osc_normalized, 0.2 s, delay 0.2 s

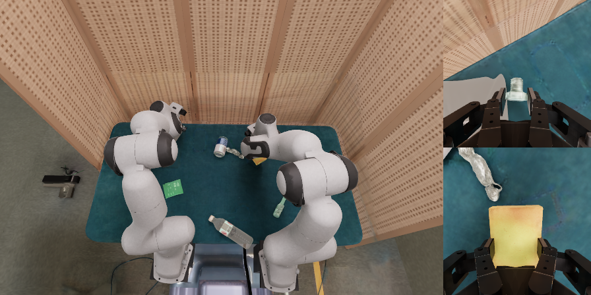R 490 -135 106, 0 -1 -100, 57 -82 1, 54. L 624 303 98, 29 -17 -94, -45 -89 2, 29. Camera -134 34 1268, 49 2 -87, 7 -100 2

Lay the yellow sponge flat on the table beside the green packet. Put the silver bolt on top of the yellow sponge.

[0.000, 0.000, 0.000, 0.000, 0.000, 0.000, 0.67, -0.001, -0.001, 0.004, 0.000, 0.000, 0.000, 1.00]
